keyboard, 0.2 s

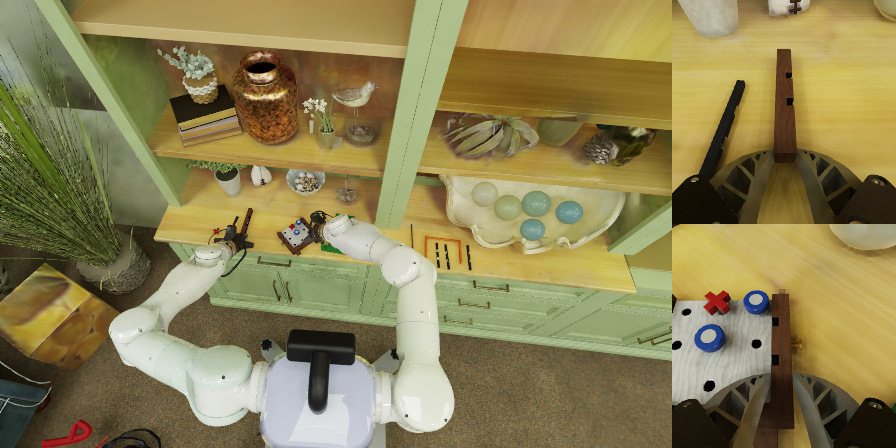R -80 1195 731, -39 78 50, 79 0 62, 15. L -361 1208 718, 10 65 76, 99 0 -14, 15. Camera 1222, 1 84 54, 100 -1 0

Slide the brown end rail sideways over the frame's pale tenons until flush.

R> x15 L> d1 r6 x15
